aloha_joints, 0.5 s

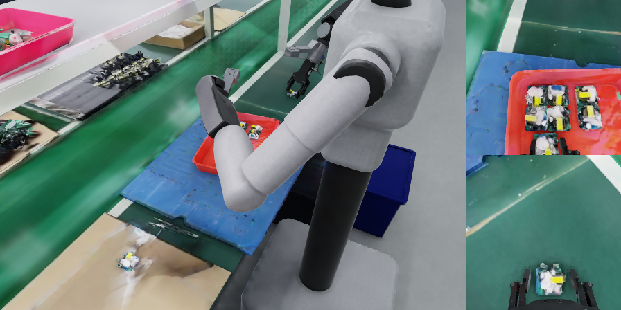R joints 29 96 -74 -91 48 -3 37, 303 -432 22, 30 40 -87, 80 -60 0, 58. L joints -34 25 55 -96 3 54 -55, 390 -29 36, 9 -49 -87, -98 -18 0, 36. Camera -49 784 715, 36 -68 -64, -89 -46 0
[-0.592, 0.443, 0.951, -1.684, 0.053, 0.946, -0.964, 0.52, 0.510, 1.674, -1.297, -1.595, 0.837, -0.052, 0.654, 0.83]

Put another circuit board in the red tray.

[-0.596, 0.424, 0.964, -1.669, 0.061, 0.940, -0.958, 0.49, 0.509, 1.672, -1.297, -1.594, 0.837, -0.053, 0.650, 0.37]
